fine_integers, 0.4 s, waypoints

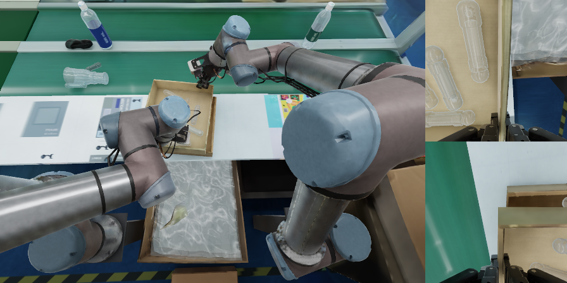R 594 20 115, 6 42 -91, -99 14 0, 9. L 316 196 117, 6 43 -90, -99 13 -1, 9. Camera 69 -8 777, 36 -3 -93, -3 -100 2
59391,1972,11453,-18254,21027,4111,852,31623,19628,11666,-18270,20825,4113,904

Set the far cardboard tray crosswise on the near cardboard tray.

59293,2600,11358,-18456,20795,4213,3,30942,19616,11474,-18428,20692,4150,3
